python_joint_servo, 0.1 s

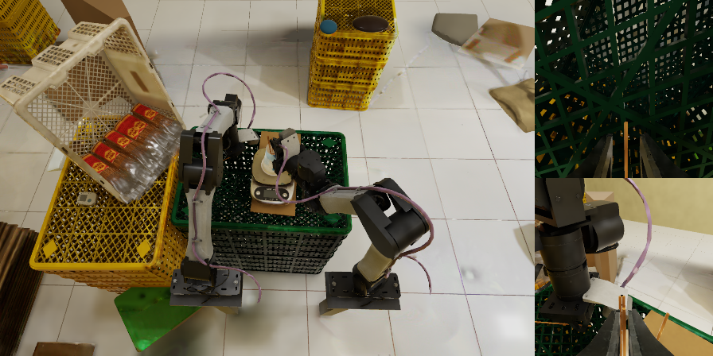R joints 35 97 37 53 0 0, 384 36 187, 82 56 -12, 56 -83 0, 5. L joints -6 135 106 -60 0 55, 449 183 13, 1 0 -100, -87 -49 -1, 18. Camera -142 39 958, 46 2 -89, 2 -100 -1
right.servo_j([0.611, 1.691, 0.646, 0.924, 0.007, 0.004])
right.gripper.move(0.005)
left.servo_j([-0.107, 2.350, 1.844, -1.055, -0.007, 0.955])
left.gripper.move(0.018)

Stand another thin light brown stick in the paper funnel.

right.gripper.move(0.016)
left.servo_j([-0.107, 2.346, 1.837, -1.054, -0.005, 0.954])
left.gripper.move(0.001)
